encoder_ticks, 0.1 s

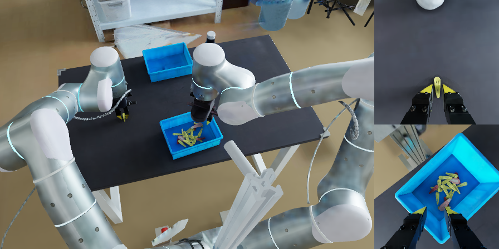R joints 46 -41 -16 120 -34 38 -80, 507 -80 103, 0 0 -100, 62 78 0, 35. L joints -17 -53 30 82 26 38 -9, 667 249 18, 0 0 -100, -10 -100 0, 17. Camera -108 146 1091, 52 -13 -85, -25 -97 0
2573,1576,1867,3417,1664,2481,1140,35,1855,1450,2395,2986,2349,2484,1942,17

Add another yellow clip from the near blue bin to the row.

2573,1570,1874,3412,1663,2477,1133,34,1855,1450,2394,2987,2350,2485,1942,16
